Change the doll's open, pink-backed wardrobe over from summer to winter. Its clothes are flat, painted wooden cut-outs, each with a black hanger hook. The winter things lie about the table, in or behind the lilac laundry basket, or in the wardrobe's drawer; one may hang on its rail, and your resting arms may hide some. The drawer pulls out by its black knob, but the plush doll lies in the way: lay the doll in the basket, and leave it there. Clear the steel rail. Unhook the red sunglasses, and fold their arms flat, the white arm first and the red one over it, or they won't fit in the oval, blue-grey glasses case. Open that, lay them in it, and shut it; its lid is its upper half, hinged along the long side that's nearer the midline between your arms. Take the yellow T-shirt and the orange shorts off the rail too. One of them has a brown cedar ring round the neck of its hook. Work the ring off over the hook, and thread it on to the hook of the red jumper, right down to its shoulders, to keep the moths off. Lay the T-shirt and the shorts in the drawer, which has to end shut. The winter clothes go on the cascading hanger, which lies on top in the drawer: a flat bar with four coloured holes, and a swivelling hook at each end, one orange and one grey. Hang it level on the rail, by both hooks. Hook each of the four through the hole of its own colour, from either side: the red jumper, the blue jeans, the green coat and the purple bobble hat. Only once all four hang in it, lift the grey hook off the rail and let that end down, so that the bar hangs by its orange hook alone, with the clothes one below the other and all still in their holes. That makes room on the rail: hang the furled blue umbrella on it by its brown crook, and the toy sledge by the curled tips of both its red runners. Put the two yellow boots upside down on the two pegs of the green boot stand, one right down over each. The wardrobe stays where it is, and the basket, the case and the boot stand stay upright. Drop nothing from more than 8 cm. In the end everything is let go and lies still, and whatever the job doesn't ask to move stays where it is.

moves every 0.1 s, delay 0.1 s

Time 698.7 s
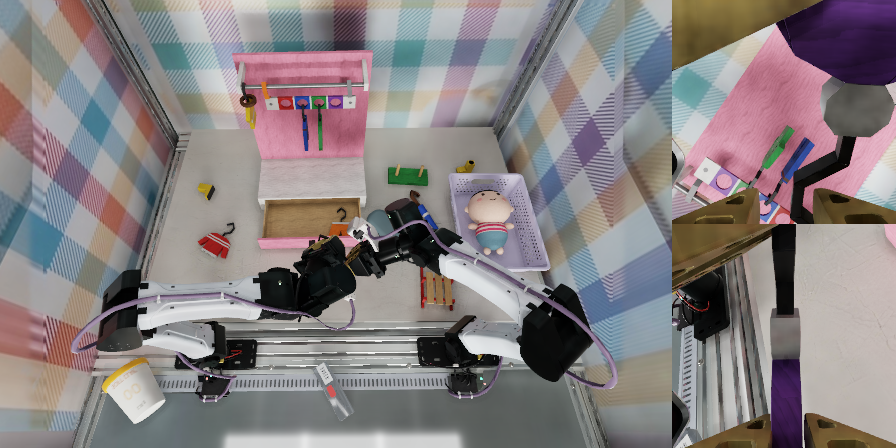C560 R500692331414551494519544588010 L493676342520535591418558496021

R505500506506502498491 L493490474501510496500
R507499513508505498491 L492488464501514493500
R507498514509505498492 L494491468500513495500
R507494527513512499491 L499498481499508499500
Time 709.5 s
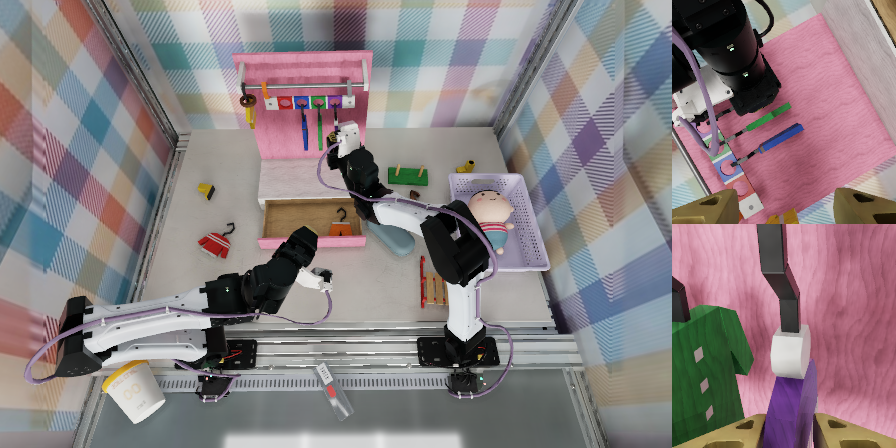C560 R497670419471498596596499529017 L480669343535523591454589495037

L489481518498497463500
L489480517498497463500
L489481517498498463500
L488481517498498462500
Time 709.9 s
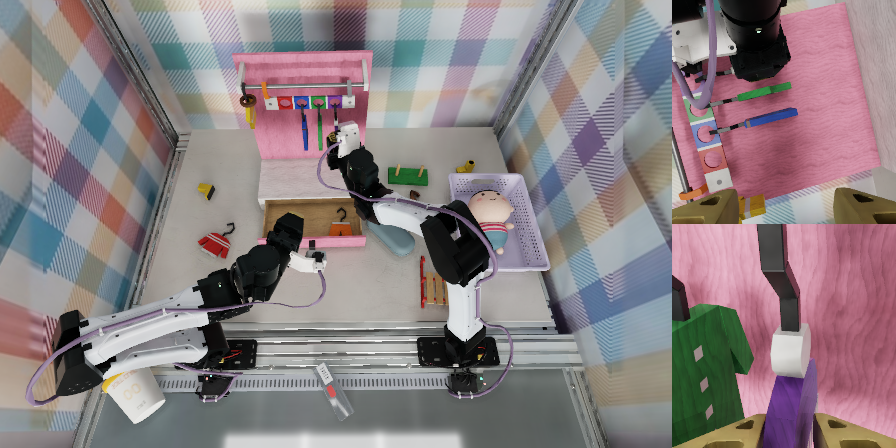C560 R497670419471498596596499529017 L475667350534517593480597489037

L488480517499498462500
L489479516499498462500
L489479516500498462500
L488479516500498462500
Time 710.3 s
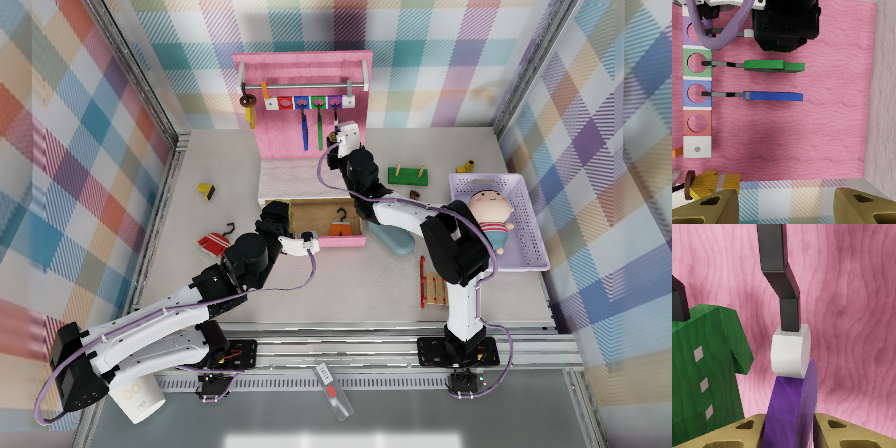C560 R497670419471498596596499529017 L469664357531512594509598485037

L488481517500498463500
L488482517500498463500
L489484518500499464500
L489483518500499464500
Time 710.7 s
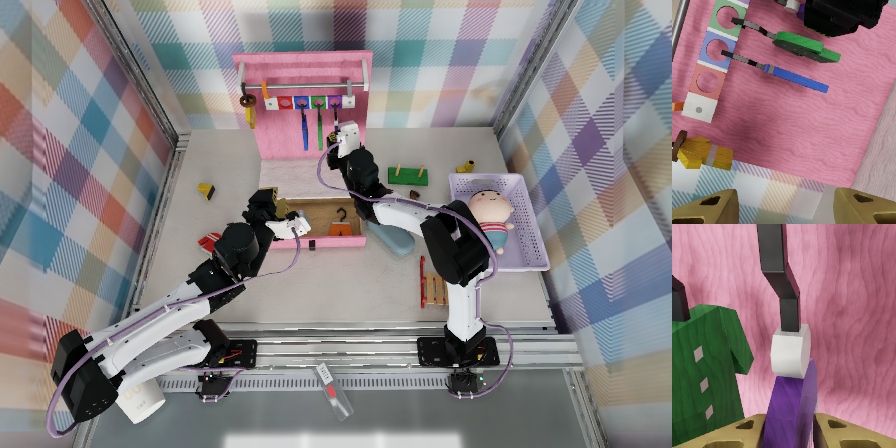C560 R497670419471498596596499529017 L463661365526505596541590484037

L489482518500498464500
L489480518501498464500
L488477518501498463500
L487472518503497463500
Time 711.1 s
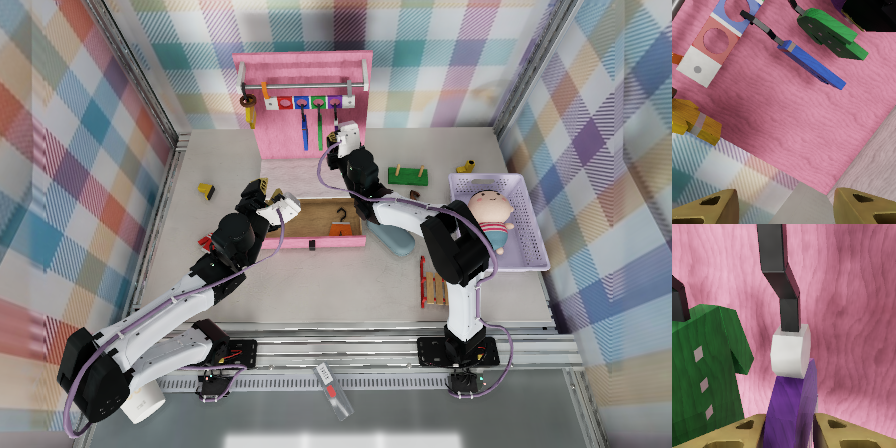C560 R497670419471498596596499529017 L459662370521505598561577483037

L487467518504497462500
L487464518505497462500
L487464518505497464500
L489467515505498468500
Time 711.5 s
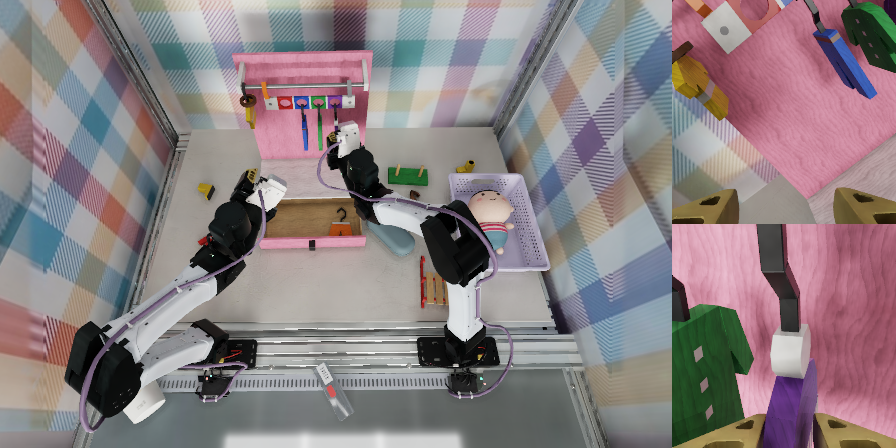C560 R497670419471498596596499529017 L454661377514504599581557486037

L492469512506499472500
L496473507506500478500
L496474506506500481500
L496474506506500482500
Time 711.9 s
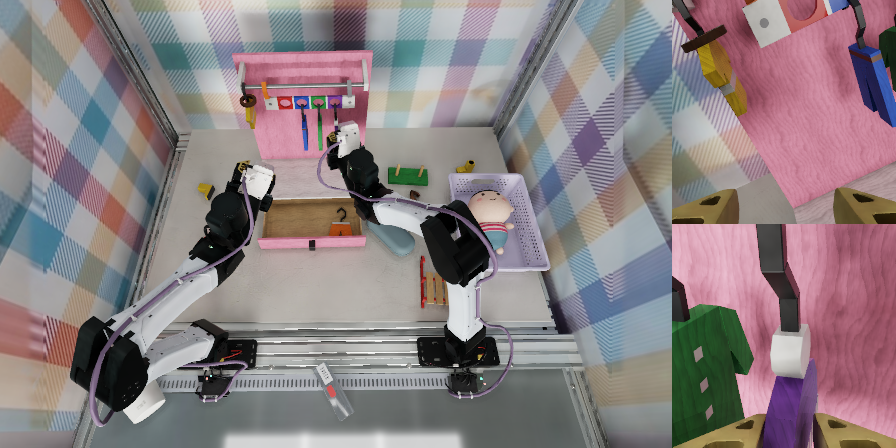C560 R497670419471498596596499529017 L451658381511503599591540489037

L494474507506500483500
L495476508506500484500
L495477507506500484500
L496478507506500485500
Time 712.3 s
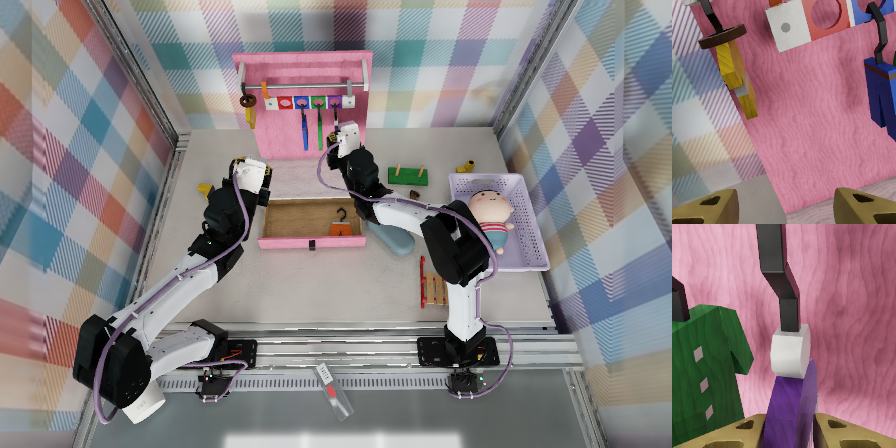C560 R497670419471498596596499529017 L450657383509502600595530491037

L497477504506500487500
L499477502507501490500
L500477500507501492500
L500479500507501493500
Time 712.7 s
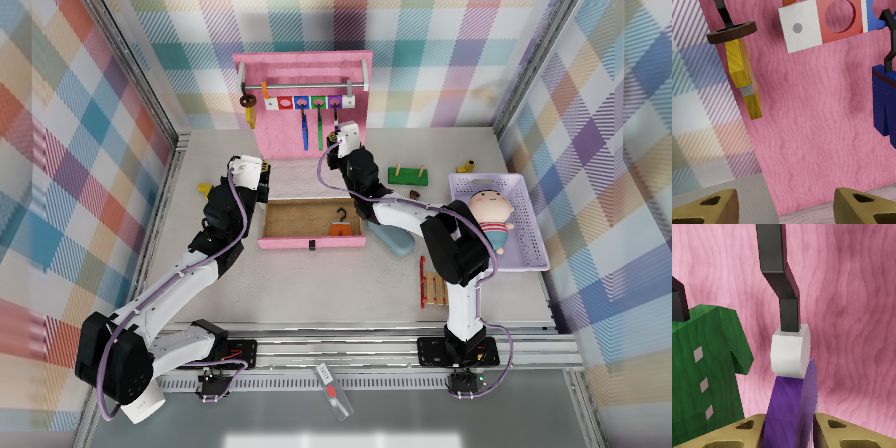C560 R497670419471498596596499529017 L449657384508502600597524492037

L500479500507501493500
L500479500507501494500
L500479500507501494500
L500479500507501494500
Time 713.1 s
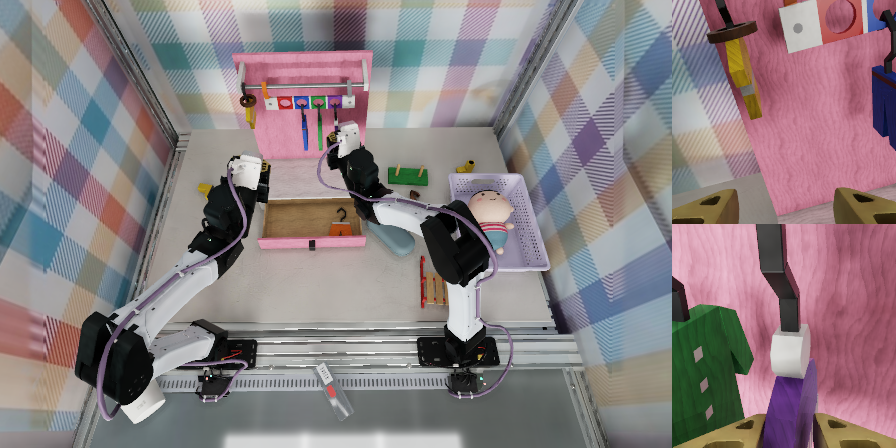C560 R497670419471498596596499529017 L449657384508502600597523492037

L500479500507501494500
L500479500507501494500
L500479500507501494500
L500480500506501495500
L500485500505501496500
L499491500503500498500
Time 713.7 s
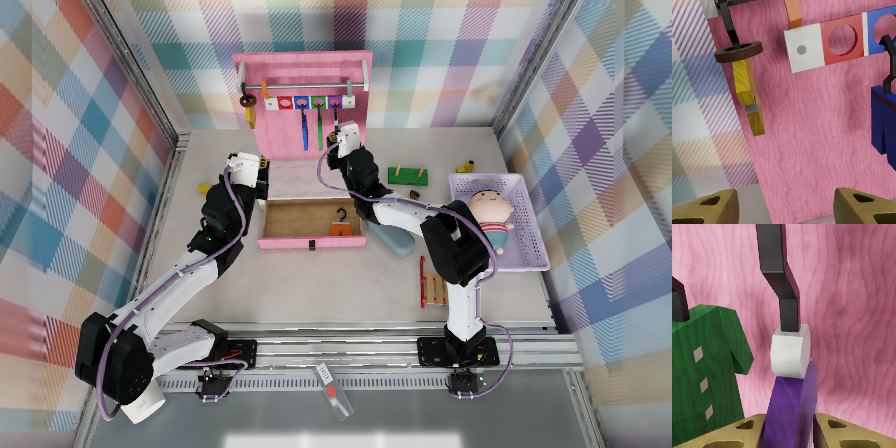C560 R497670419471498596596499529017 L449653384508498600598520492037

L499496500
L499498500
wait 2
L494496508499498492500
R499500500 L489494516498497484500
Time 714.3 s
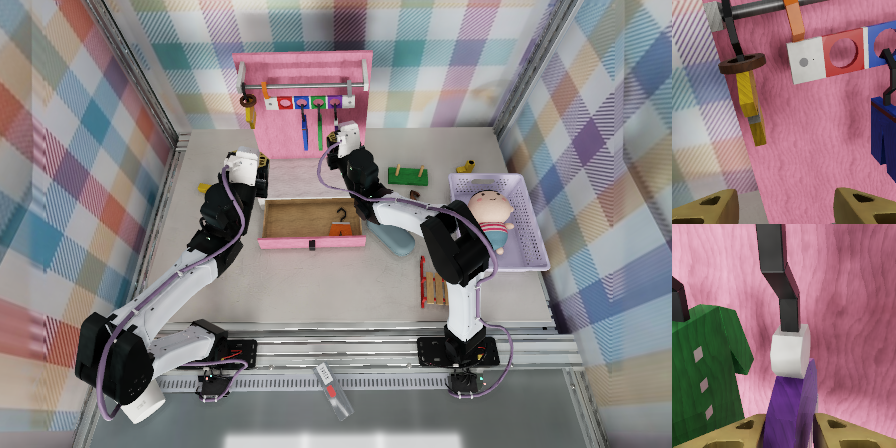C560 R497670419471498596596499529017 L449652385508496600598518493037

L488494529497495483500
L491499537496495486500
L496504535495497491500
L499507521495499495500
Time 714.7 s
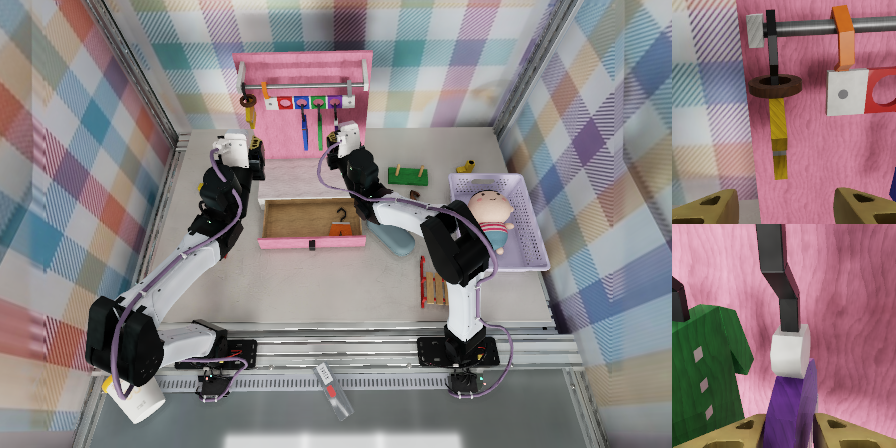C560 R497670419471498596596499529017 L445648396501497600600502499037

L500506507497500498500
L501505500
L501506500
L501506500
